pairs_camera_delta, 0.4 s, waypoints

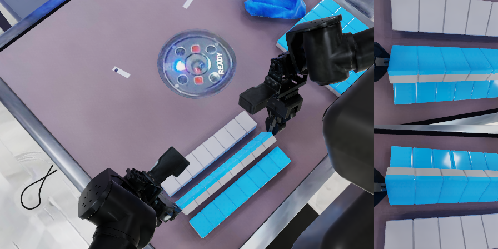R 222 14 979, -3 73 68, -59 -56 57, 0. L -30 206 909, 45 36 82, 60 56 -57, 0. Camera 972, 0 -34 -94

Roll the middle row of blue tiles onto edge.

R: position x=-21 y=+5 z=-5 rotation rx=-15.2 ry=+8.1 rz=-4.4 | L: position x=+12 y=-18 z=+3 rotation rx=-11.8 ry=+13.0 rz=-3.3
